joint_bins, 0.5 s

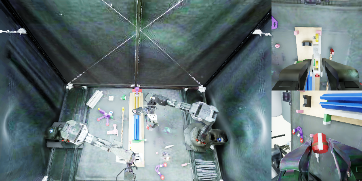R joints -30 11 13 44 82 -48, 51 -95 162, -68 15 -71, 73 14 -67, 30. L joints -21 22 -22 1 89 67, -151 31 185, 2 -2 -100, -3 100 -2, 21. Camera -208 17 1216, 45 -1 -89, 2 -100 2

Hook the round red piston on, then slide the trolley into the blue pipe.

138 142 111 136 135 89 0 128 128 128 128 128 128 0
